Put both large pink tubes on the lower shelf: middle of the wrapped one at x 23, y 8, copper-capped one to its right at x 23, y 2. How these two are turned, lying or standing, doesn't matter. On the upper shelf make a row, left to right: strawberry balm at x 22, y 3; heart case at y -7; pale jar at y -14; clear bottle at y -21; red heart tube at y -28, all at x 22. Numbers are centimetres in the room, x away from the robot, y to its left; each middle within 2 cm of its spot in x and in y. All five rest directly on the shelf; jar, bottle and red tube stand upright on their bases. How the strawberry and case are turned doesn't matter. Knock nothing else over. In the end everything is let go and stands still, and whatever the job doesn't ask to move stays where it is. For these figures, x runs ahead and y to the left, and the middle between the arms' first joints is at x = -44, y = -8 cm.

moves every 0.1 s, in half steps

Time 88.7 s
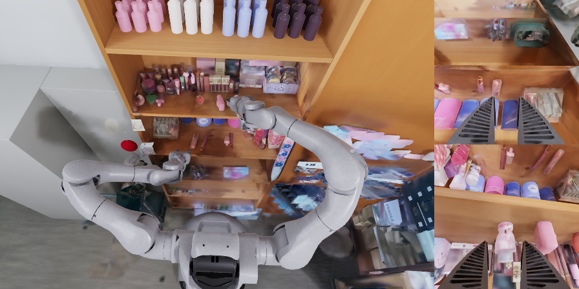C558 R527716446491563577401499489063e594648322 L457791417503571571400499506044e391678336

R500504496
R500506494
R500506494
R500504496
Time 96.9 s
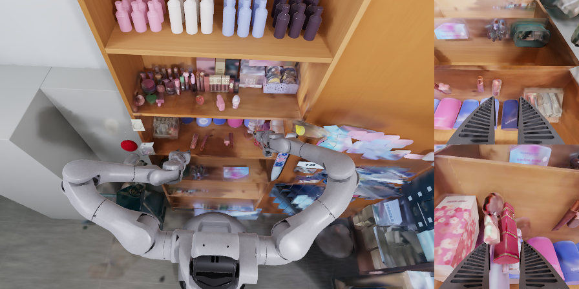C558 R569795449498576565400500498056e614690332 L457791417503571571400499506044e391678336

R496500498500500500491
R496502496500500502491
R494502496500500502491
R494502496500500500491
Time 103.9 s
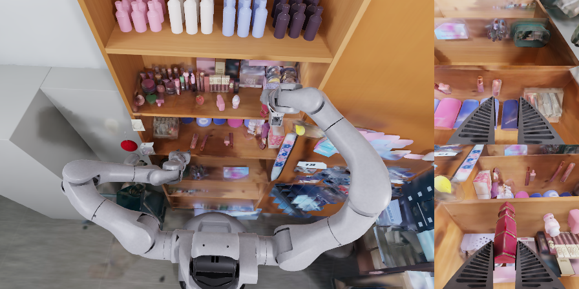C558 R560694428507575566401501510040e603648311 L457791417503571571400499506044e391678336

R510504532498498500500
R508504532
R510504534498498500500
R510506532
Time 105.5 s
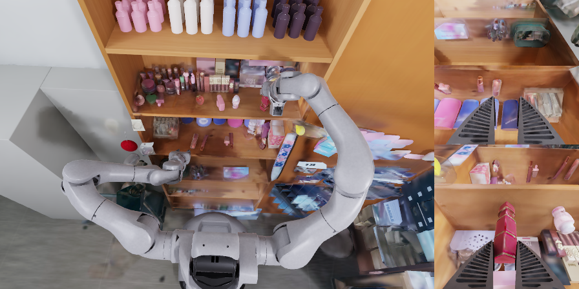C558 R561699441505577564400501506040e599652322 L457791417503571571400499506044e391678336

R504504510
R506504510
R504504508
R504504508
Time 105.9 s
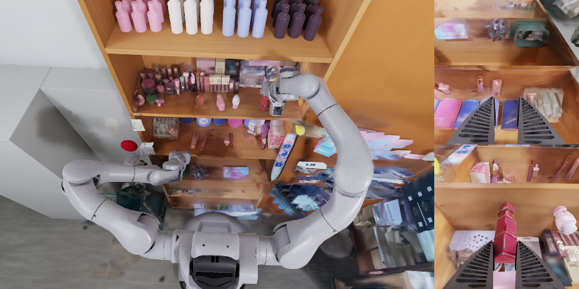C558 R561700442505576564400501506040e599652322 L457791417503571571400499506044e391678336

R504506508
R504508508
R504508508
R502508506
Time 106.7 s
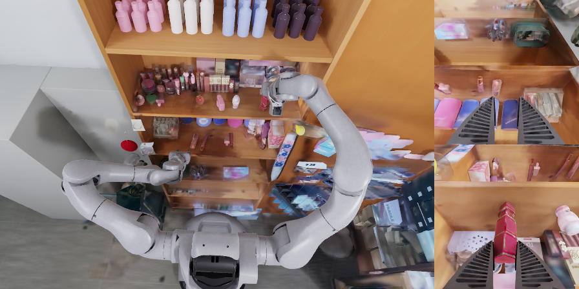C558 R562702443505576565400501506040e599653323 L457791417503571571400499506044e391678336

R502504504
R502502502
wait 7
R502504500
R500508500
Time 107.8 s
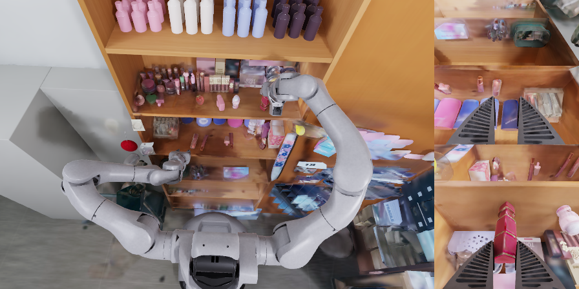C558 R562702444505576565400501507040e599653323 L457791417503571571400499506044e391678336

R500506500498498500530
R500506498498498500530
R502502500500500500518
hold
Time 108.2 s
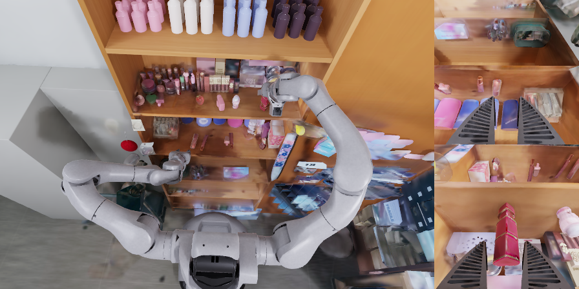C558 R562703444504576565400501506068e599653323 L457791417503571571400499506044e391678336

hold
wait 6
R500500498e500498500
R498506490e504498492
R495514480e509496484
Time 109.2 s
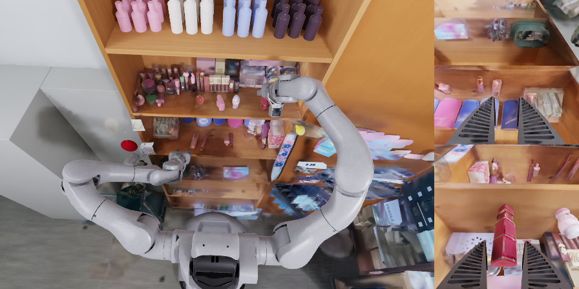C558 R561704443505576565400501506068e600653322 L457791417503571571400499506044e391678336

R494522468500502498500e515494473
R488528457e520494467
R483536447500504500500e524494459
R483542437e526496455
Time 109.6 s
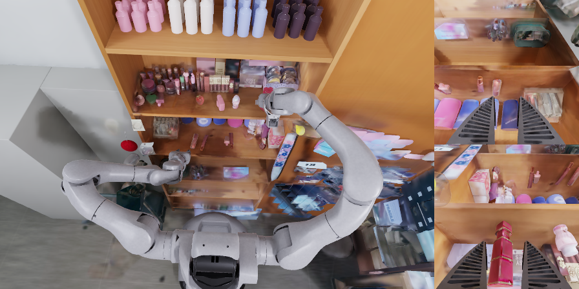C558 R559711434507576565400503508068e604652315 L457791417503571571400499506044e391678336

R480546427500504502500e528498453
R480552421e528502453
R480554417498504502500e526504455
R480552417496504504500e522504459
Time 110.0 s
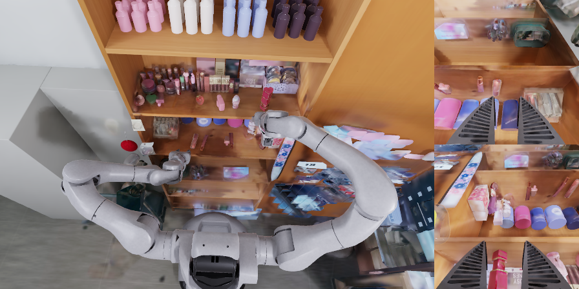C558 R556721418508576564401502510068e609652307 L457791417503571571400499506044e391678336

R482550423e520506463
R487542433498502502500e516506469
R489532446e511506479
R494520464e507504488
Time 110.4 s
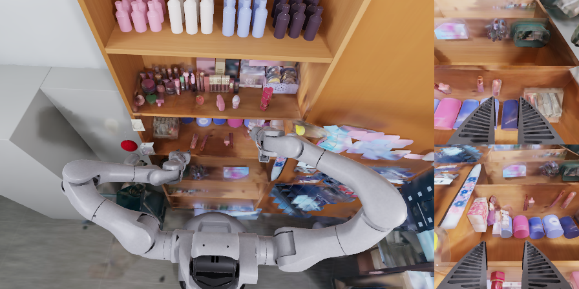C558 R553729407508577564401502511068e612653301 L457791417503571571400499506044e391678336

R497510484e502502496
R500504494
R502504496
R502504496
R500506496
R502506496
R502506496
R502506496
R502506496
R502506496
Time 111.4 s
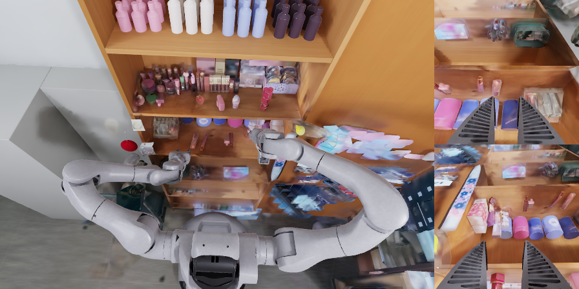C558 R553729406508577564401501511068e613654300 L457791417503571571400499506044e391678336

R500504496
hold
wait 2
R502504504498502500500e496498506
R509516514498506500500e493498514
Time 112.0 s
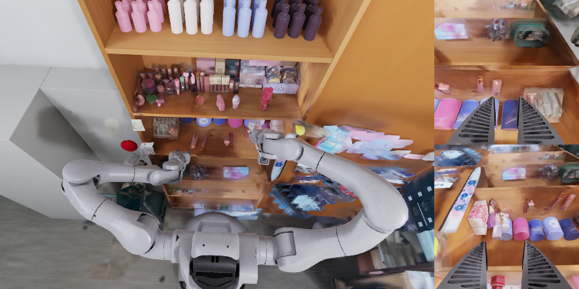C558 R553731405509578563401501512068e613654301 L457791417503571571400499506044e391678336

R520532531500512500500e489500529
R528546549502516500500e486502541
R539562556504520498500e483506553
R541576560506522496500e479510563
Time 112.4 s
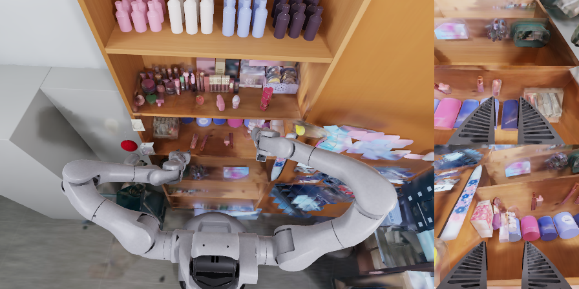C558 R559740414516576563403501524068e610654309 L457791417503571571400499506044e391678336

R543590558506522496500e475516571
R541600552506520494500e474522575
R536604548508516494500e470530580
R532606540508514496500e470538578
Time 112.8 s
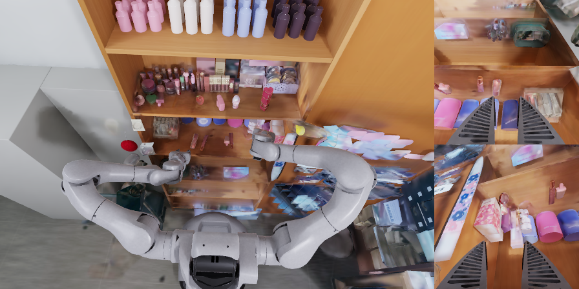C558 R567758425528572564407502537068e605659323 L457791417503571571400499506044e391678336

R522604531508512496500e470544578
R513600523510510496500e468550576
R509594516510508498500e469554568
R502586508508506500500e473552559
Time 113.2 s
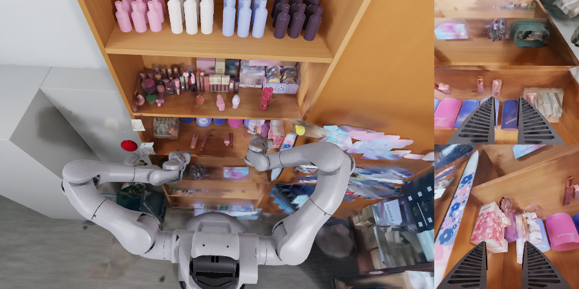C558 R570776429534566567410501544068e599668336 L457791417503571571400499506044e391678336

R496576502506502500500e474550549
R492560500506500500500e478544539
R492544500506500500500e483536529
R494528500e489524519
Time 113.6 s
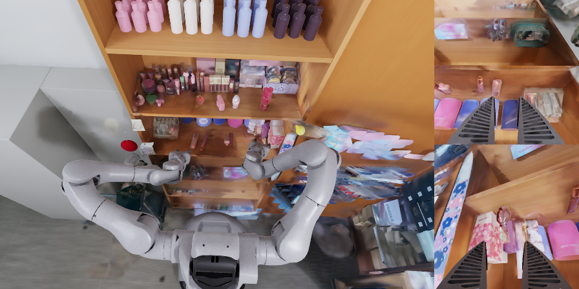C558 R569786429534564569411499545068e595675343 L457791417503571571400499506044e391678336

R496514500e494510508
R498502504
R498500506
R498500504
R498498504
R498498506
R498498506
R498500504
R498500504
R498498506
R498498506
R498500504
R498500504
R498498504
R498498506
R498498506
R498500504
R498498504
R498498506
R498498506
R498498504
R498498504
R498500506
R498498506
R498498504
R498498506
R498498506502500502495
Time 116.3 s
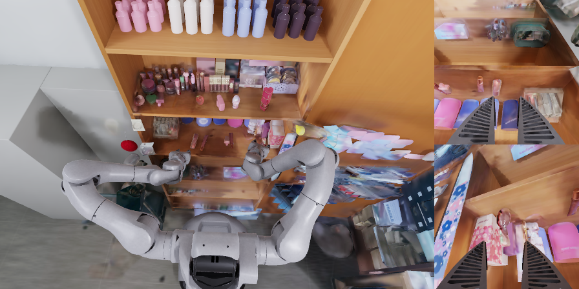C558 R569788428535564569411499545067e595676344 L457791417503571571400499506044e391678336

R498498506502500502495
R498500504502500500491
R498500504500498500491
R496500504500498500491
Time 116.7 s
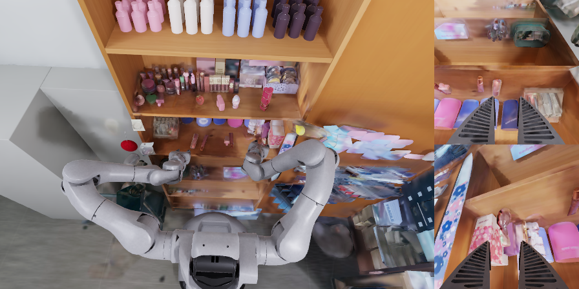C558 R569788428534564569411499545053e595676344 L457791417503571571400499506044e391678336

R498498504500498500491
R498496506502500500491
R498496506502500500493
R498498506
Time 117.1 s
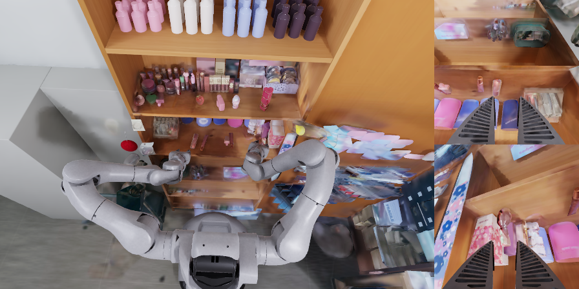C558 R569788428535564569411499546041e595676344 L457791417503571571400499506044e391678336

R496500504
R496498504
R496498504
R501506514
R507512522
R507514524498498500500
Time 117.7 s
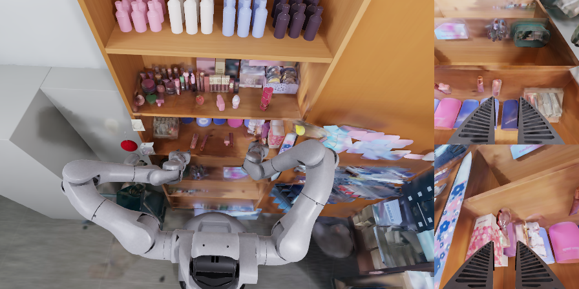C558 R570789430534564569411499545040e595677344 L457791417503571571400499506044e391678336

R509514524
R511516525
R513520523498500502500
R515520523e516524499
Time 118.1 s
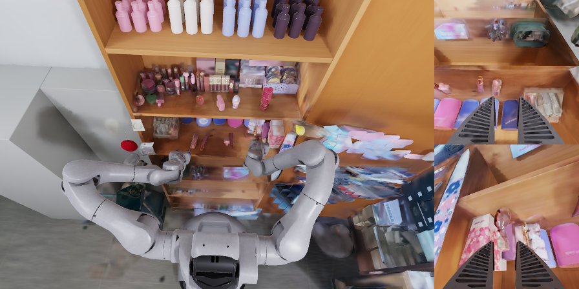C558 R572792434533565568410499544040e596680344 L457791417503571571400499506044e391678336

R513512517
R507512520
R503512524
R501512526
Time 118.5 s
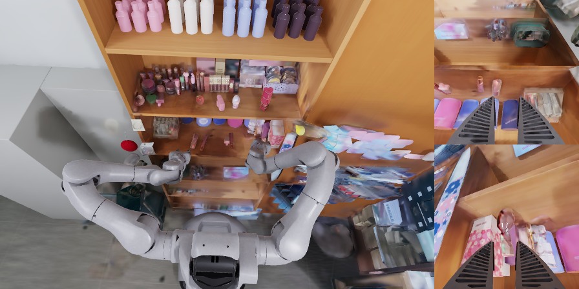C558 R574795437534566567411500545040e598683344 L457791417503571571400499506044e391678336

R501510522
R501508522
R501508520
R499506516
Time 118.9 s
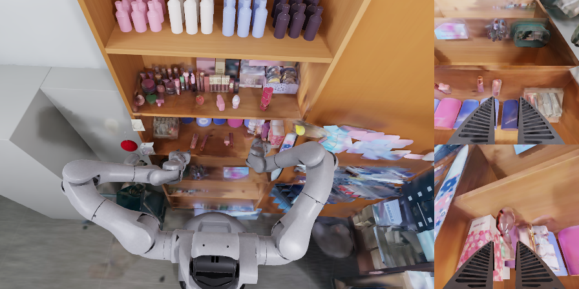C558 R576797439534566567411500545040e598685345 L457791417503571571400499506044e391678336

R497502514
R495500514e508514500
R495500510502498500495e508514498
R500502506500500500495
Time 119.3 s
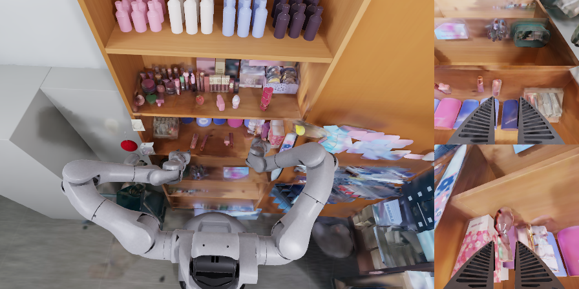C558 R575798440533566568411500545036e599686345 L457791417503571571400499506044e391678336

R498500506500500500491
R498496508502500502491
R498498506502500502491
R498498506500500500491
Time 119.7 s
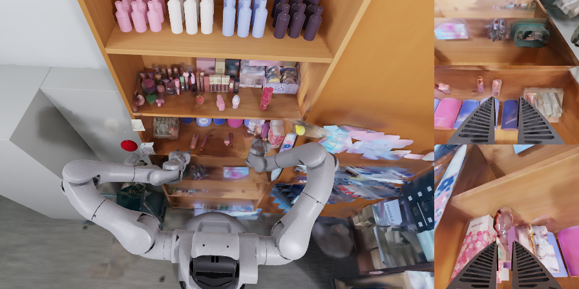C558 R575798440533566568411499545025e599687345 L457791417503571571400499506044e391678336

R496498506500500500495
R496498506502500500491
R498498506502500500495
R498498506502500500495
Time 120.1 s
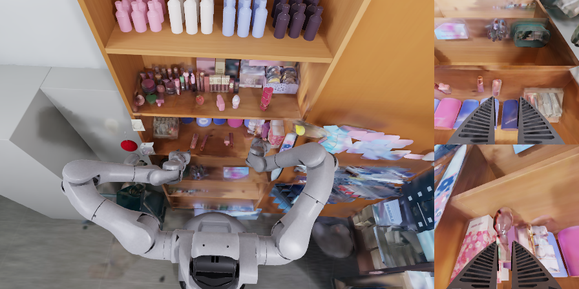C558 R575798440534566567411499545024e599686345 L457791417503571571400499506044e391678336

R498488504500498500495
R496480502500498500506
R494466500
R494460496
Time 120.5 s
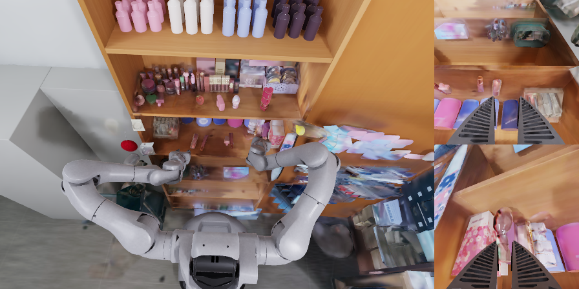C558 R575794440533566568410500544024e599684344 L457791417503571571400499506044e391678336

R496470498
R496486502
R496496502
hold
hold
R496498502
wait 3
R493488488
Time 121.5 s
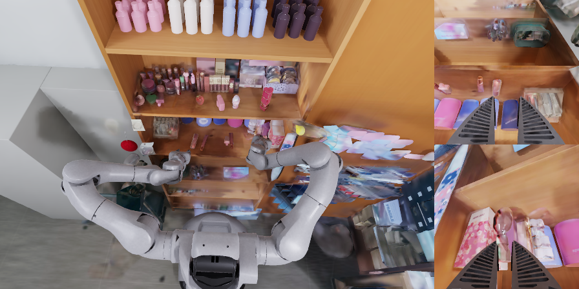C558 R574791440533566568410500544024e600681342 L457791417503571571400499506044e391678336

R489476475498496502500
R478454455498492502500
R475438439496490502500
R469422433496488502500
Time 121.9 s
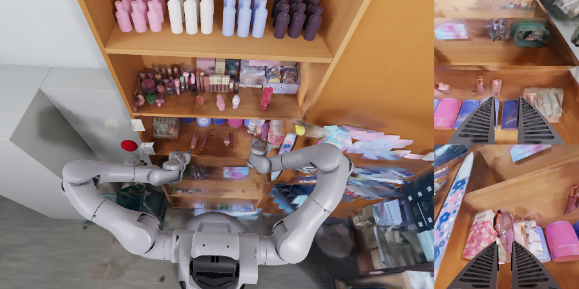C558 R569782429528568568408499539024e603673335 L457791417503571571400499506044e391678336

R469412435496488502500
R471406441496488500500
R471402447498488500500
R470398455500488500500e530464422
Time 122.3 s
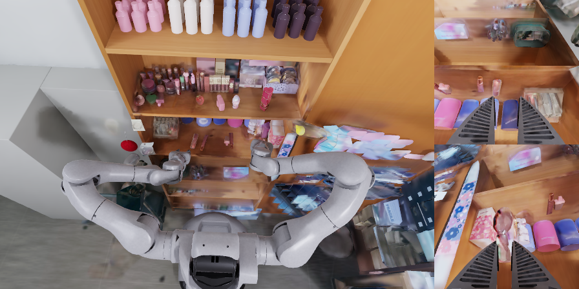C558 R563765417522571567405500531024e608662321 L457791417503571571400499506044e391678336

R468394460500488500500e528470423
R468392470500488502500
R469386478502486502500
R471382487502486500500
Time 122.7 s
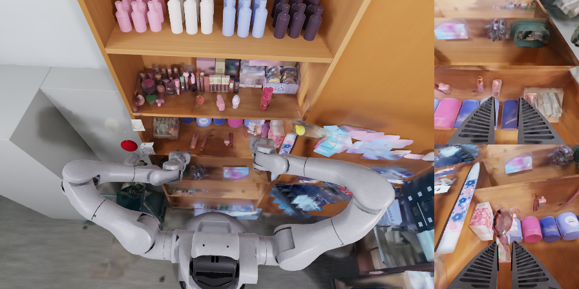C558 R557745410516572568403500522024e612657308 L457791417503571571400499506044e391678336

R476378497504488500500e497468448
R478378505504490500500
R476376509506490500500
R479380515506488500500
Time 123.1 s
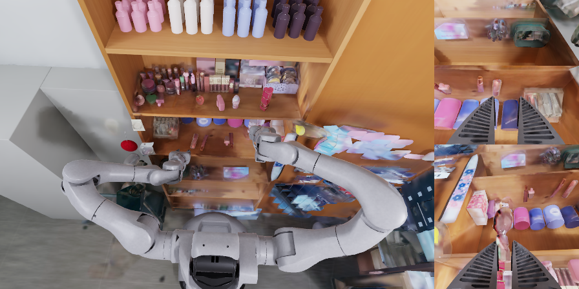C558 R551722410510571570401500514024e611652301 L457791417503571571400499506044e391678336

R479384519504488500500
R478390535504486500500
R476396551506484500500
R486440545504488500500
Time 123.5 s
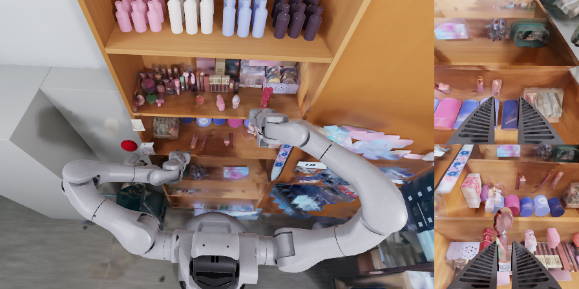C558 R546701416502569573400500503024e608648301 L457791417503571571400499506044e391678336

R498476536502494498500
R498490532500494498500
R498488534502494500500
R498488532502496500500
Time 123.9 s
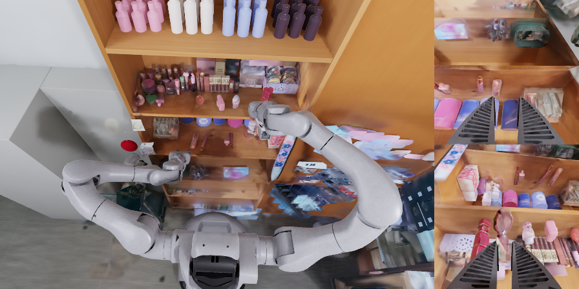C558 R545698422499568573400500499024e606648304 L457791417503571571400499506044e391678336

R498488532502496500500
R498488534502494500500
R499492526
R501498526502498500500
